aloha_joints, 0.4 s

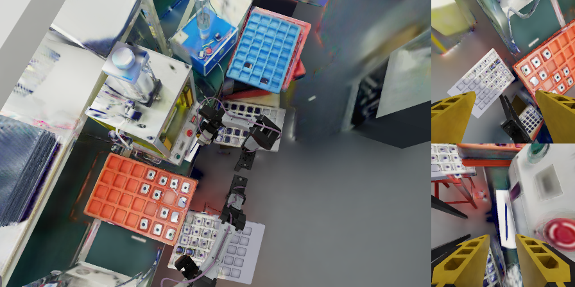R joints -14 78 40 -38 -36 -92, 264 -93 86, 34 53 -78, 94 -20 27, 39. L joints 82 108 115 -84 22 22, 113 504 246, 39 15 -91, 79 -55 25, 94. Camera 94 191 1327, 7 -22 -97, -95 -32 0
[1.435, 1.889, 2.003, -1.472, 0.377, 0.388, 1.00, -0.242, 1.354, 0.702, -0.656, -0.636, -1.599, 0.41]

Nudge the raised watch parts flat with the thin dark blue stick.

done
